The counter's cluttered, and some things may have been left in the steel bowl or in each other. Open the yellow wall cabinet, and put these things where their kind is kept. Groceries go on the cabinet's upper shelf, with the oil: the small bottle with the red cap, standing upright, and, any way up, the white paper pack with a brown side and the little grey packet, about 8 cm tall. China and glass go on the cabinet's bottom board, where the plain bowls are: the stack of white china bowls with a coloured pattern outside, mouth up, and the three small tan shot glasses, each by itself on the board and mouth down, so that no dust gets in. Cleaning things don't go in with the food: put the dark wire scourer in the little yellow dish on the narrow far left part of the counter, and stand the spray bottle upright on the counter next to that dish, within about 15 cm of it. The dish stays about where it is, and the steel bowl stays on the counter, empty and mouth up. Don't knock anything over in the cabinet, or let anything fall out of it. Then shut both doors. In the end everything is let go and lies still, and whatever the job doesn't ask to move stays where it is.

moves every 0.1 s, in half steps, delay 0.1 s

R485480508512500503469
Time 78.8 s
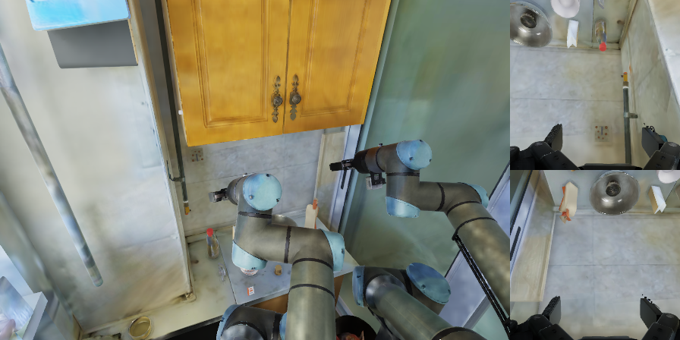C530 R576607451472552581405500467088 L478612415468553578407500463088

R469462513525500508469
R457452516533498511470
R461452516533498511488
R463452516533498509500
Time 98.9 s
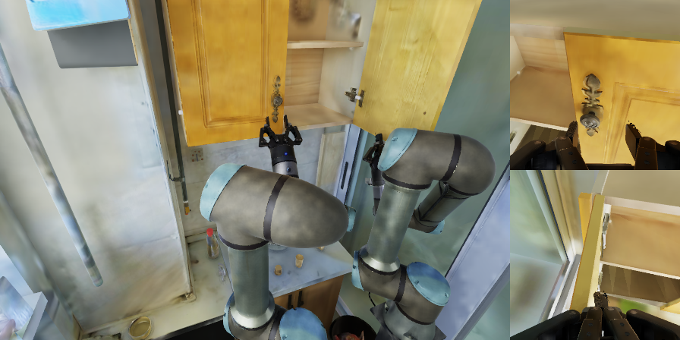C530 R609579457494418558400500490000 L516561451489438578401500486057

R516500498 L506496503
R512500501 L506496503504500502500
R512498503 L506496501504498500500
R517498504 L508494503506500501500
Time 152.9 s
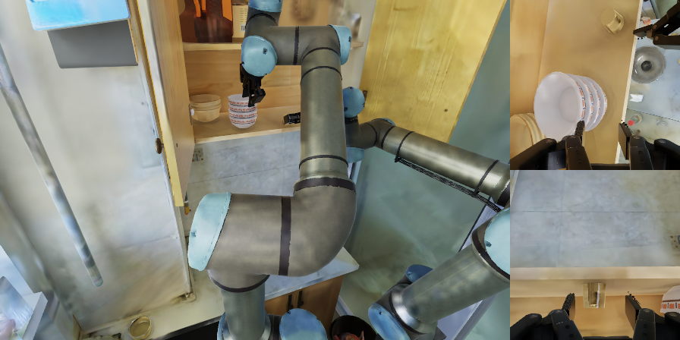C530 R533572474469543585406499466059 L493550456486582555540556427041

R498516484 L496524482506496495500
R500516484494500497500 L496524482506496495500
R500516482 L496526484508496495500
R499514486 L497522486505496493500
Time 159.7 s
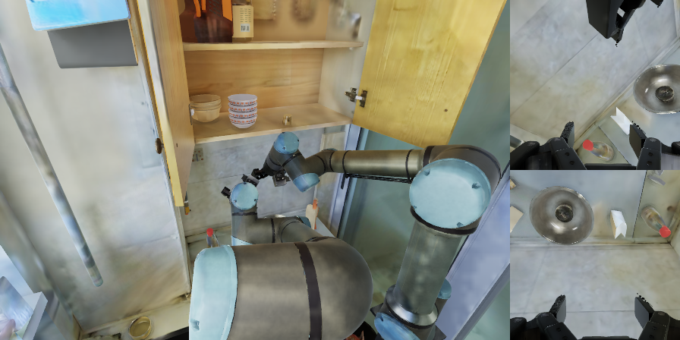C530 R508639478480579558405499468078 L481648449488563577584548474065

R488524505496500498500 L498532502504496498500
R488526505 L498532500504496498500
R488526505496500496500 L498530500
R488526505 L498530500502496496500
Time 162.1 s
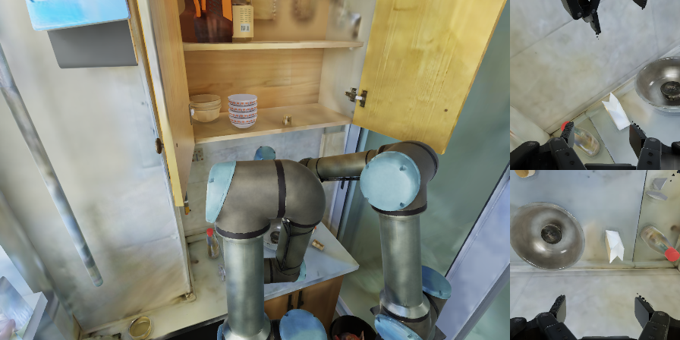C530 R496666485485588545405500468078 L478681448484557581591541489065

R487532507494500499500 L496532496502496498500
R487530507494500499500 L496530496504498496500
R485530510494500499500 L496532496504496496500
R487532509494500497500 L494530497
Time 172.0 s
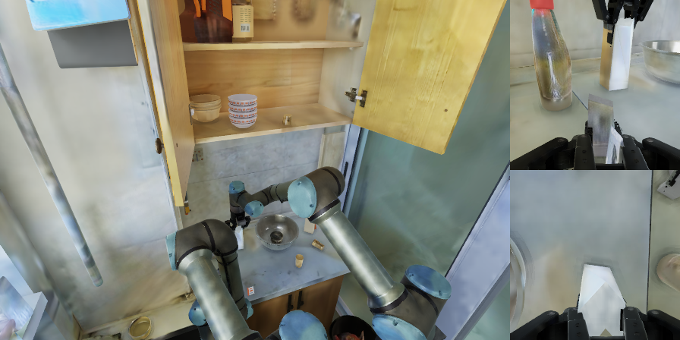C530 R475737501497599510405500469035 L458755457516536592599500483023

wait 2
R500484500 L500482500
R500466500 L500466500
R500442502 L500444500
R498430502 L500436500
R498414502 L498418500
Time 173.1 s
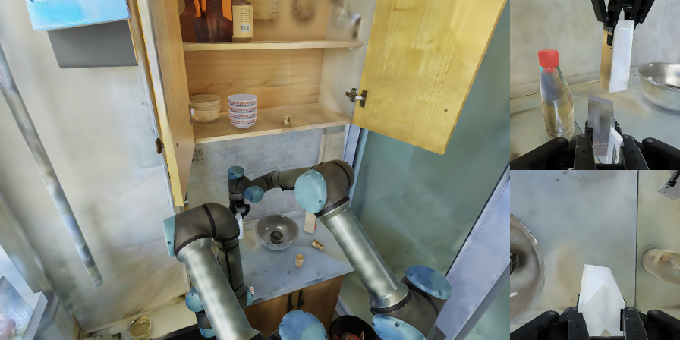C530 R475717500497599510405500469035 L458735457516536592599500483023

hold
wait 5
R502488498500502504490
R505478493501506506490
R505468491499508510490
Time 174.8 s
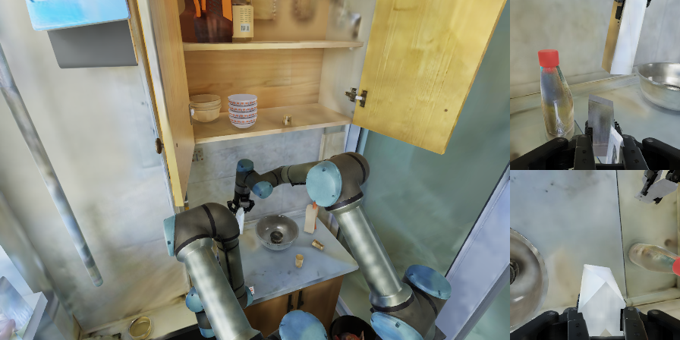C530 R478705497486598511403489480035 L458735457516536592599500483023

R511474487501508510490
R511474487501508510490
R513472487499510508490
R511474489499508508490
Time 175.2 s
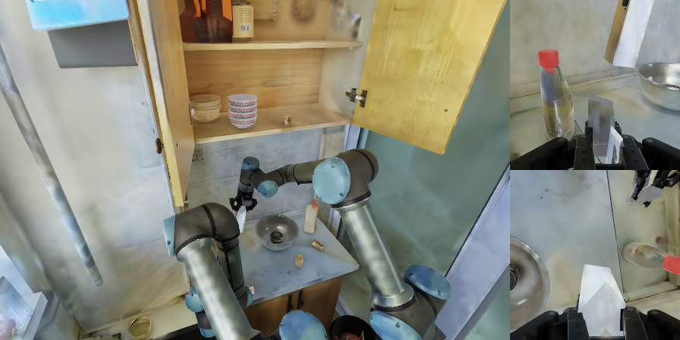C530 R480700495481597512403483485035 L458735457516536592599500483023

R526446473500516516490 L510456501502492504490
R542418458501524526490 L522410500503482506490
R555394444499532532490 L540376502505476508490
R555394444497532534490 L549378503505476508490
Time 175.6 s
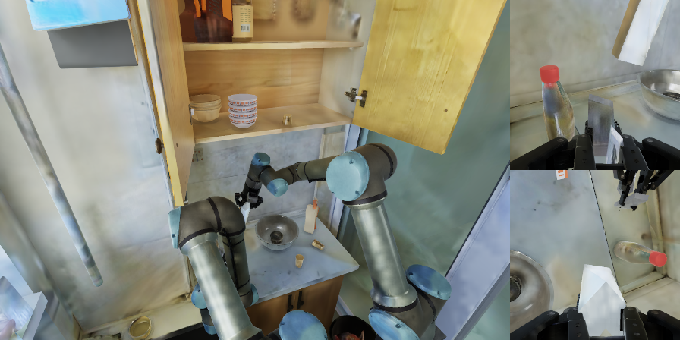C530 R486689489471595515404471496035 L461726457508536593600502490023

R555394444497532532490 L557380502507480507490
R557394446497530532490 L556380500507480507490
R555390448497530530490 L552378499505484506490
R554388453495528529490 L550376497504486504490
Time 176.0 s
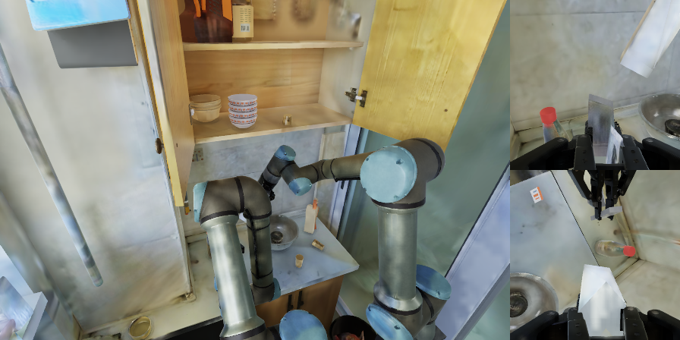C530 R496669479455587521413452515035 L471704457494533594600507504023

R550386455495528527490 L540374494504492502490
R550388455494526525490 L533374493504494500490
R552388453496528524490 L523370494
R552388453496528524490 L522368494
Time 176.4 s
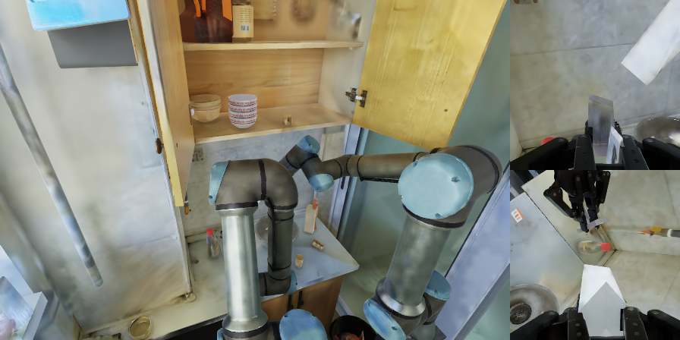C530 R506648470445579527427439531035 L478681456488531594599508510023

R551388451497528526490 L522368494504502498490
R551388451497526526490 L522368496504504498490
R553390451497526526490 L522368496504504498490
R553390451497526526490 L522366498504504498490
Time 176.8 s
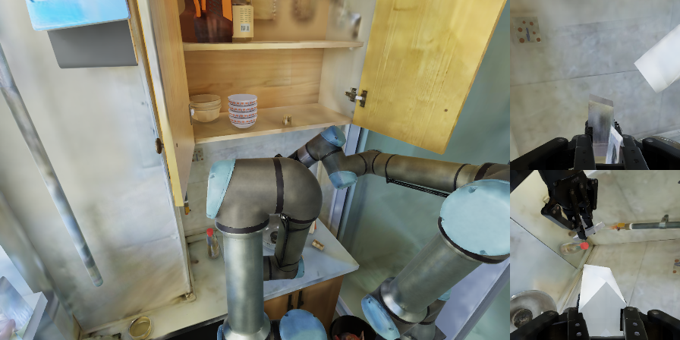C530 R516627461438570536445429543035 L482657455490530595599507509023

R551390451497526526490 L524368498
R551390451497526526490 L524368498504504498490
R552390455499528526490 L526368495
R552388455499528526490 L524368496502504498490
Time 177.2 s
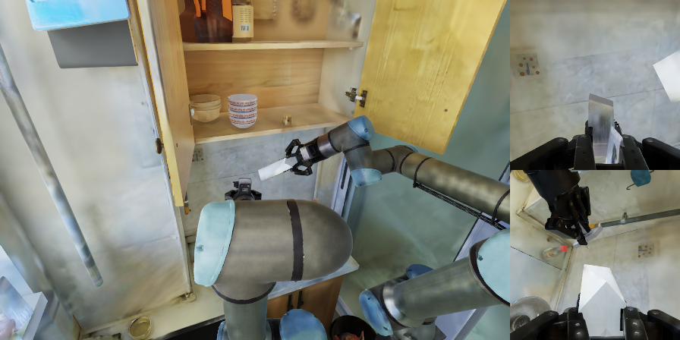C530 R525606452434560546466422552035 L486633454492528596600505507023

R550386459499528528490 L526368495
R549380463499526528490 L523368494500504498490
R546378473501526528490 L525368493
R542374482501526528490 L523368494500504496490
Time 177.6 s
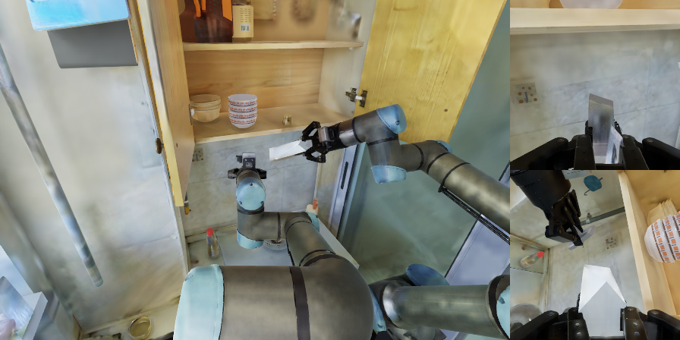C530 R535585445434548558490418556035 L491609453494529596600504504023

R538372494501524528490 L526368495
R534370501501524528490 L524370496498504498490
R529370507503522528490 L524370500
R527370511503524530490 L522370502498502498490
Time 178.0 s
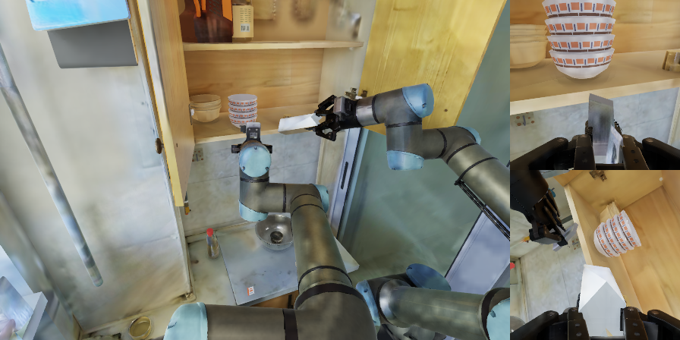C530 R542561443436535568513418555035 L495586453497530595600503502023

R526368518503522530490 L521370508
R524370522501522530490 L521368508498502496490
R524370524501520530490 L519370512
R525372526501520532490 L519370512496502498490
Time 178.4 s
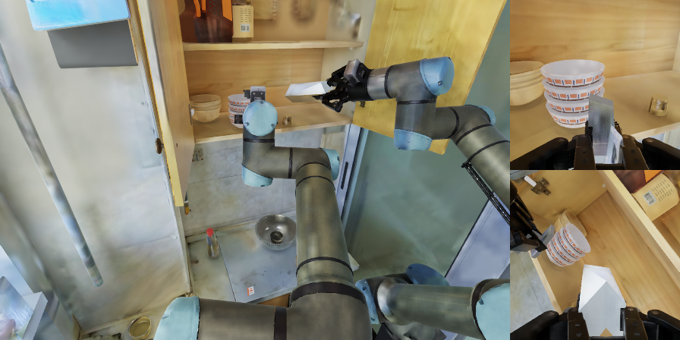C530 R547537446441522578537421550035 L499562454498531595600502501023

R525372530501520532490 L520374516
R525374534499520532490 L520372516
R526376544497520532490 L520372516498502498490
R527380550497520534490 L520372516
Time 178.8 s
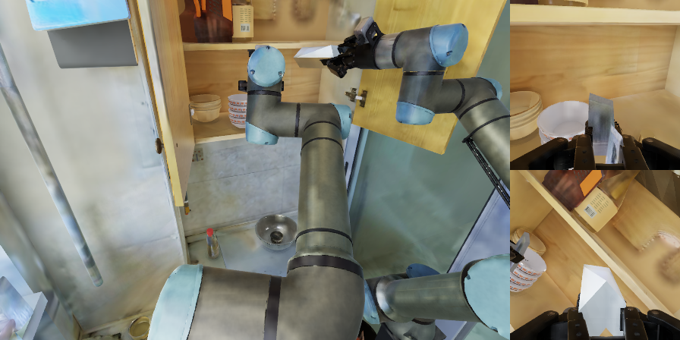C530 R552513451449510585558431543035 L503538457499533595600502500023

R523398574493522535490 L520372520
R517412593491522535490 L520374522498500498490
R510450579490516525490 L514412517
R503478548493508513490 L507452509
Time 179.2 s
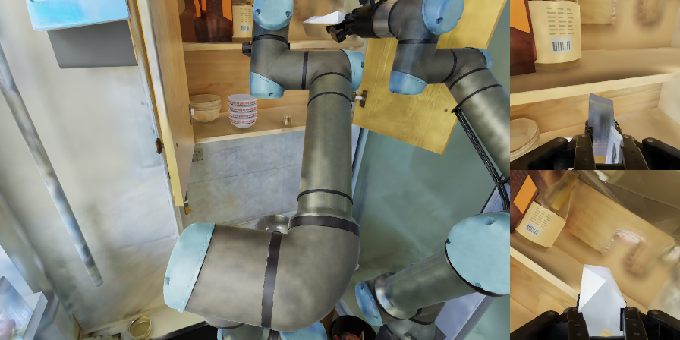C530 R556494464460503591577447536035 L507515461500534594600500500023

R500496524496504504490 L503480506
R498496524496504504490 L502478504
R498498522497504506490 L502480504
R498498520496502504490 L502482504
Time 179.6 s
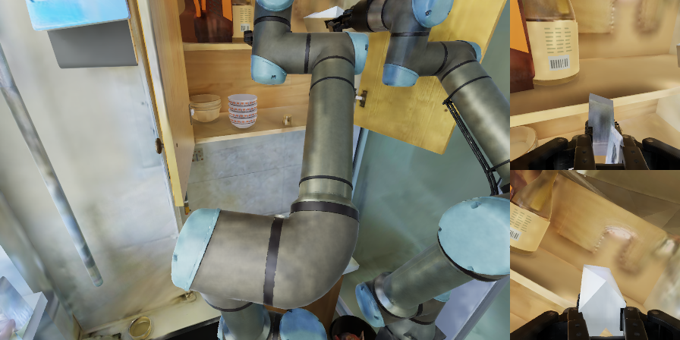C530 R556492469463504593581452534035 L508510463500534594600500500023

R500498518496502504490 L500484504
R500498516 L500486502
R500498516498502504490 L500488502
R499500514 L500488500
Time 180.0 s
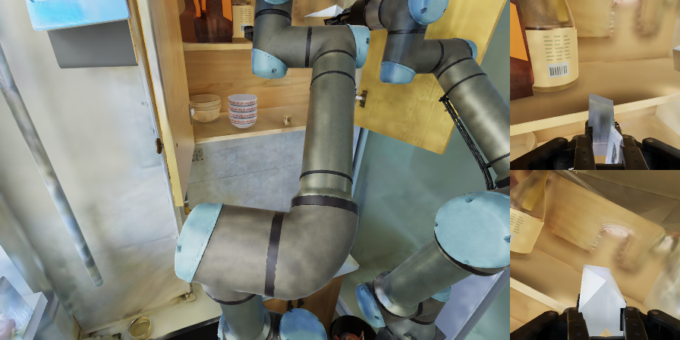C530 R556492472464504593582454534035 L508507463500534594600500500023

R499498512498502504490 L500488502
R499498510 L500490500
R499498512 L502492502
R499500510498502502490 L502492500
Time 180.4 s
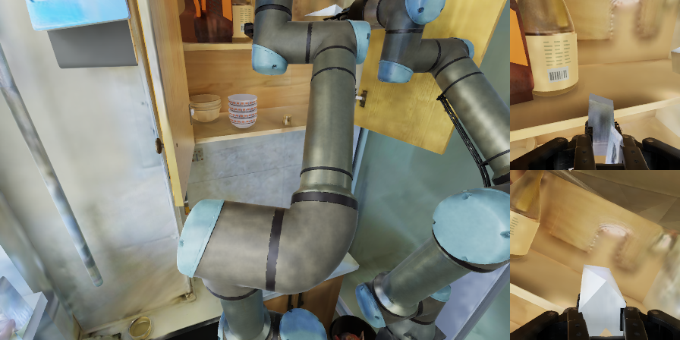C530 R557491474465504594583456533035 L508505464500534594600500500023

R499500510 L500492500
R499502508 L500492500
R499500508 L500494500
R499500510 L500492500
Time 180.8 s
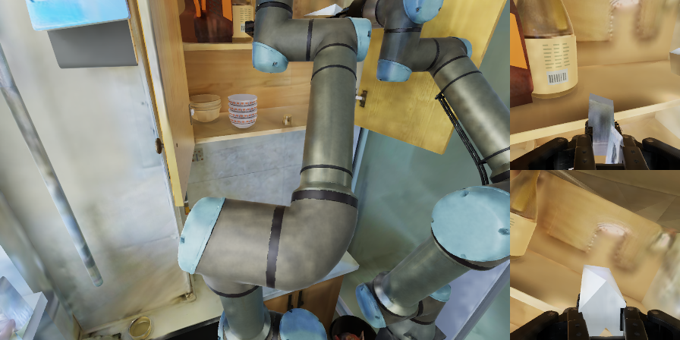C530 R557491475466504594584457533035 L508504464500534594600500500023

R499500510498500502490 L500494500
R499502510 L500492500
R499502508 L500494498
R499500508498502500490 L500494498
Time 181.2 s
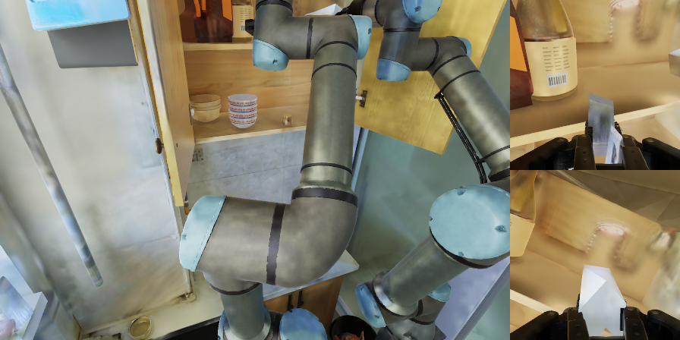C530 R557491476466504594585458533035 L508503465500534594600500500023

R499500508 L500494500
R497500508498502502490 L500492500
R497500508 L500492500
R499500506 L500496498
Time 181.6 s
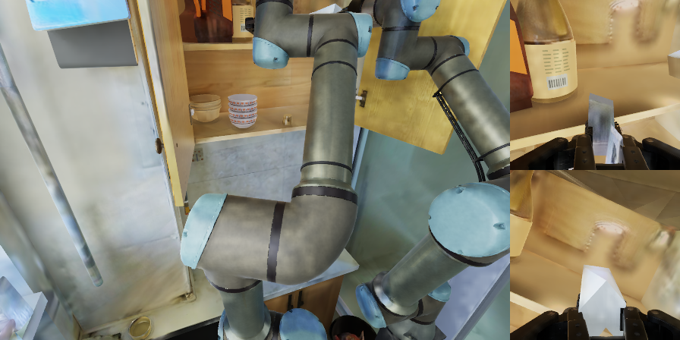C530 R557490477467505594585458532035 L508502465500534594600500500023

R498500504
R498502504
hold
hold
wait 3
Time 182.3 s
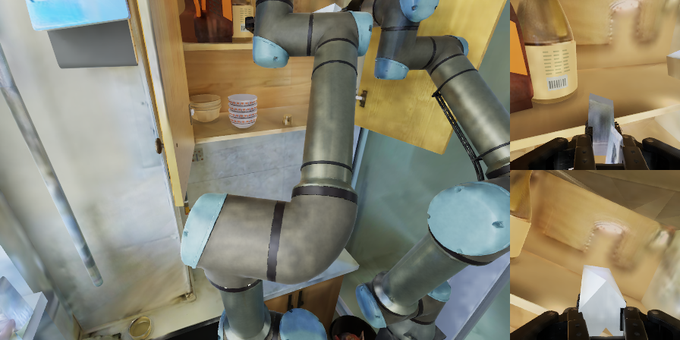C530 R557490478467505594585459532035 L508502465500534594600500500023

hold
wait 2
R501500512496502502490 L501492508
R500498524495504507490 L501484514
R499500532495506509490 L502478520
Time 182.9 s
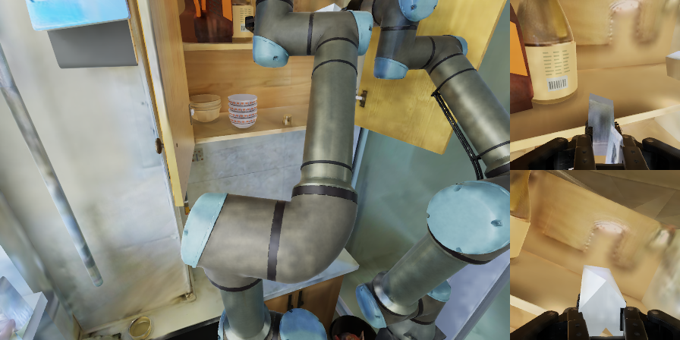C530 R557490479467506594586460532035 L509501465500534594600500500023

R499500532495506507490 L500478520
R501500532495506507490 L500478520
R501498534495506507490 L500478520
R499500534495504509490 L502480520
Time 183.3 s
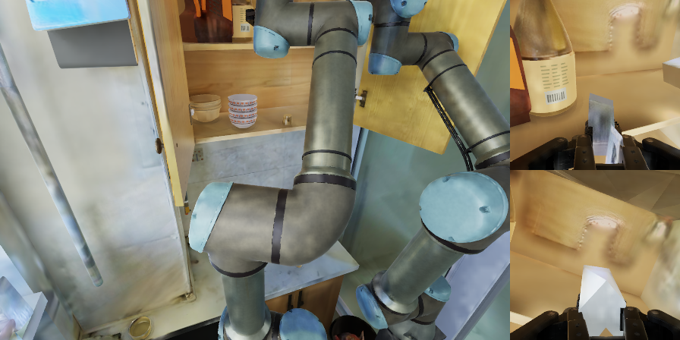C530 R557490485471507595589465530035 L509497469500534594600500500023

R499500532495504507490 L502480520
R500500524496504504490 L501484514
R500502524496506504490 L500490518
R499502526497506506490 L498494524
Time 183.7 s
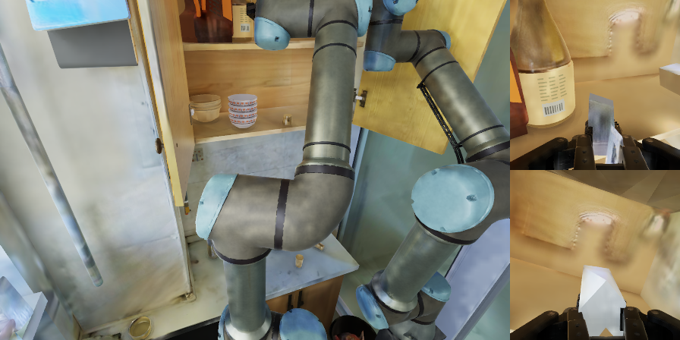C530 R557490490473509596591470528035 L509493472500534594600500500023

R499502532495506509490 L497496532
R499502534495506507490 L499496532498500500490
R499504534495504507490 L499496532
R499504532495506507490 L499496532
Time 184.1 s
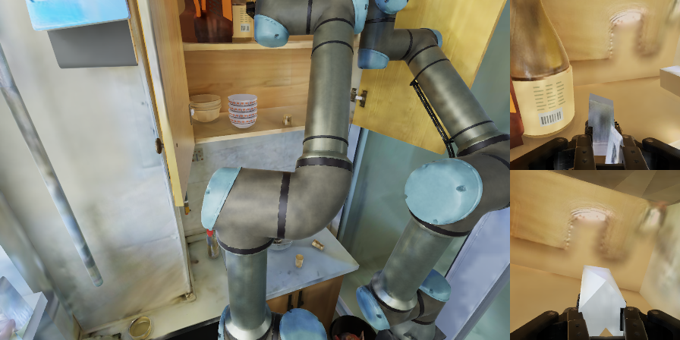C530 R556490496476510597593475526035 L509492477500535594600500500023

R499504532495506507490 L497496532
R499504534495506507490 L499496532
R498504524496504504490 L498496522498498500490
R498504522496502504490 L498502522
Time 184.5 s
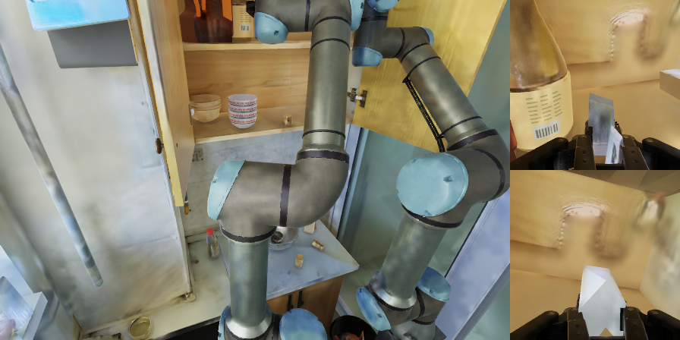C530 R556490502479512597595479523035 L509491482500535594600500500023

R499506526 L499504526
R495506533498502504490 L499508534
R497506532 L499504532
R497506530498504502490 L499506530
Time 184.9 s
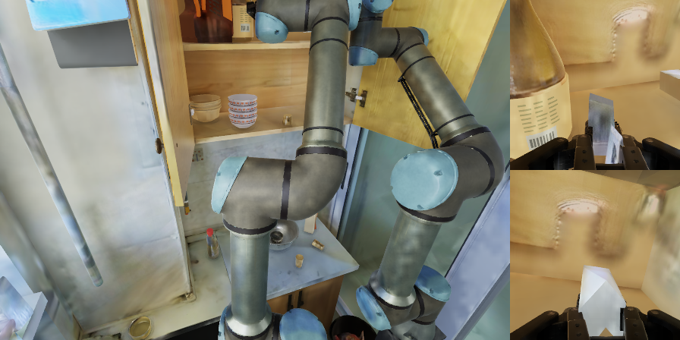C530 R555491506480513597596482522035 L509492487499536593600500501023

R497506526 L499504528
R497506526496504502490 L498504524
R496504520 L498504522
R498504520 L498506520
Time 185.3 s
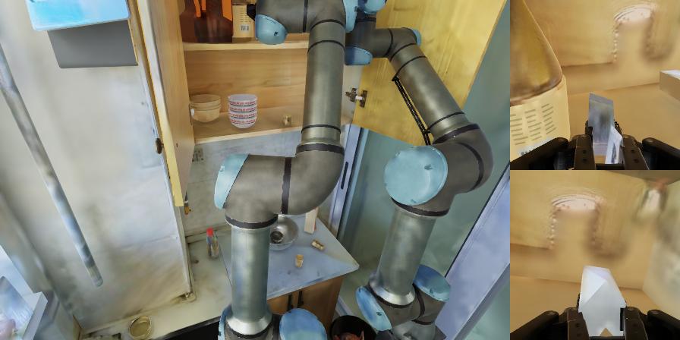C530 R555492511482514597596483521035 L509493492499536593600500501023

R498506518498500502490 L498504520
R500504516 L500502516
R499506512 L499506512
R499508510 L499508508
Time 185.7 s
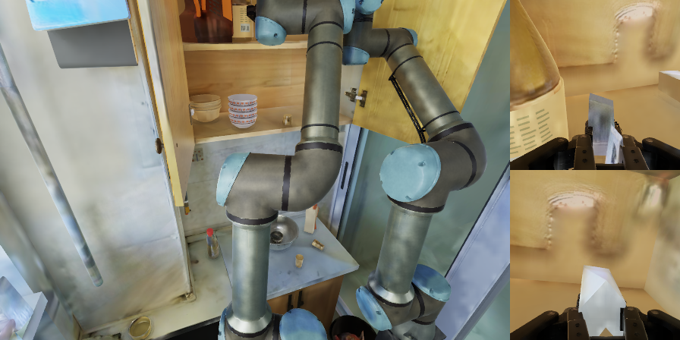C530 R554493514482515597597485521035 L509493495499536593600500501023

R499510510 L499510508
R499512510 L499506506
R501510508 L499506506
R501508508 L498504504
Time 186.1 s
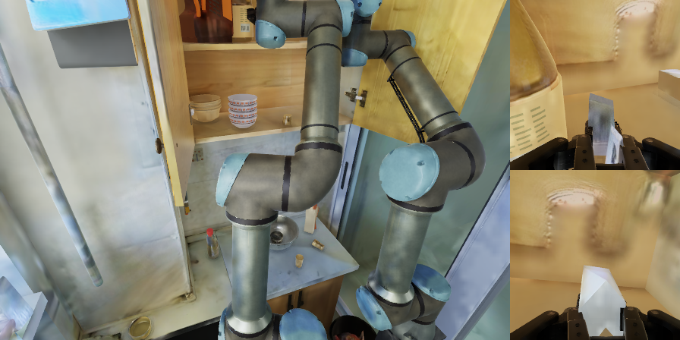C530 R554494516482515597597485521035 L509495496499536593600500501023

R501508508 L498504504
R501508506 L498504502
R501508506 L498502502
R501506506 L498504502
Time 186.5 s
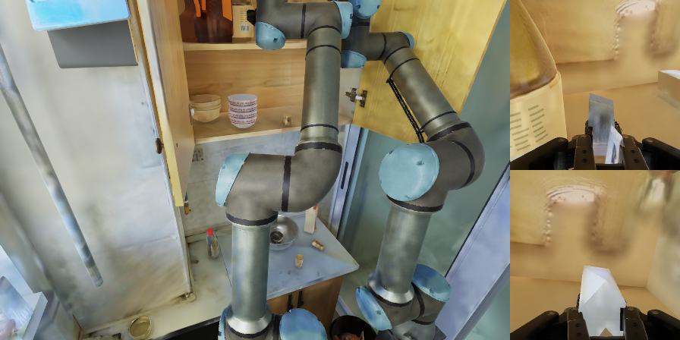C530 R554495517482515597597485521035 L509496497499536593600500501023

R500504504 L498502502
R501508506 L498504504
R501508506 L498502502
R501506506 L498504504
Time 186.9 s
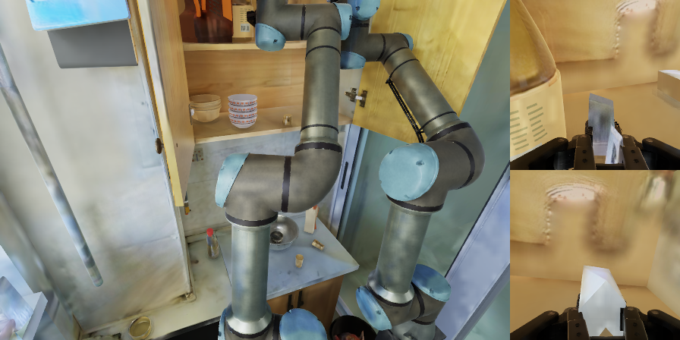C530 R553496517482515597597485521035 L509497498499536593600500501023

R500504504 L498504502
R501506506 L498502502
R501506506 L498502502
R501506506 L500502502
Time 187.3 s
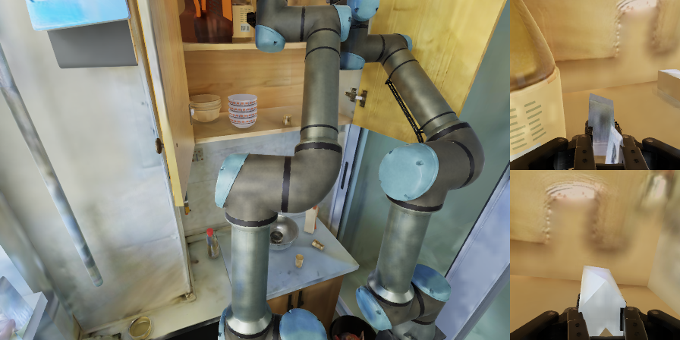C530 R553496518482515597597485520035 L509498498499536593600500501023

R501506506 L500504504
R500506504
R500504504
R502504502
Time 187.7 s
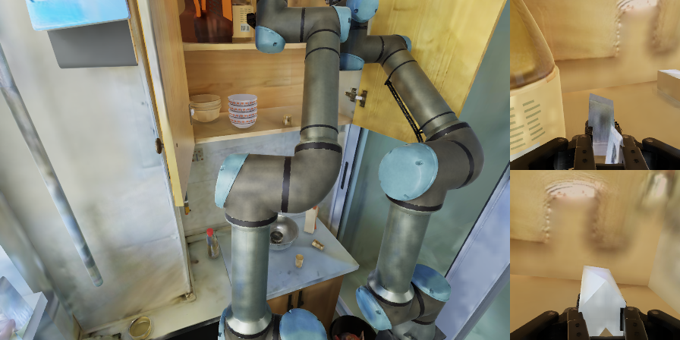C530 R553497518482515597597485521035 L509498499499536593600500501023

hold
hold
hold
hold
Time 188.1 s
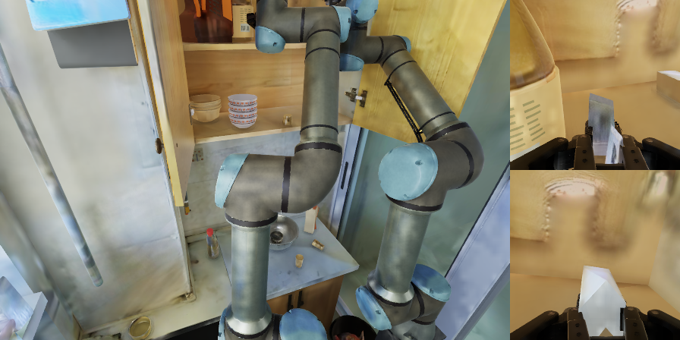C530 R553498519482515597597485521035 L509498499499536593600500501023

R500498500500500500532 L500500500500500500522
R500500500500500500532 L500500500498500500522
R500500500500500500532 L500500500498500500522
R500502502500500500522 L500500500500500500514
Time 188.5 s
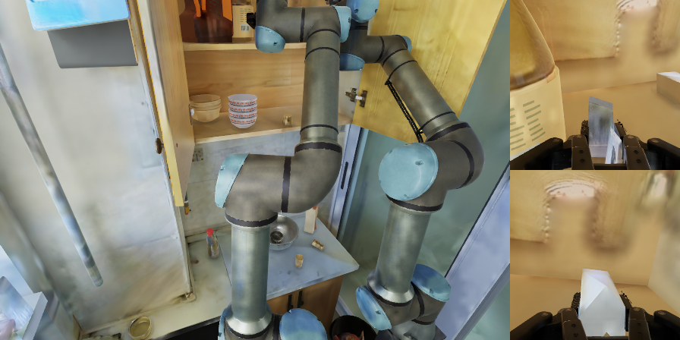C530 R553497518482515597597485520051 L509498499499536593600500501037

R500500500500500500509
hold
hold
hold
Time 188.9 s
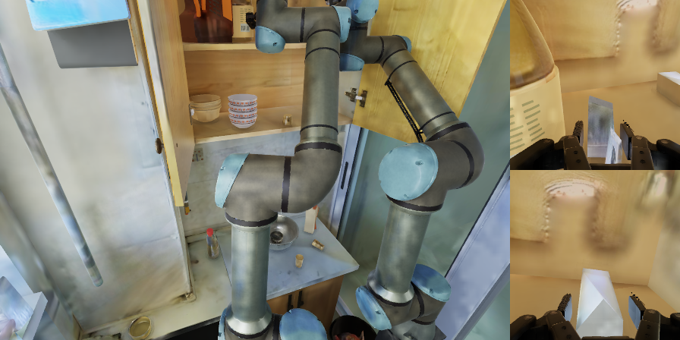C530 R553497519482515597597485520067 L509498499499536593600500501044

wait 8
R503498488 L499496492
R504494478 L498492482
R505492469 L500488476
R505492469 L502488476
R505494467 L502490478
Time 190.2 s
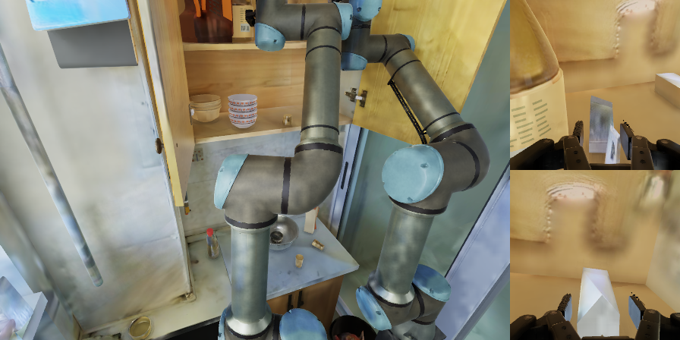C530 R554496515482515597597485520067 L508496495499536593600500501044

R505492467 L499488474
R505492467 L500488476
R505492469 L502490476
R502496478 L502494484
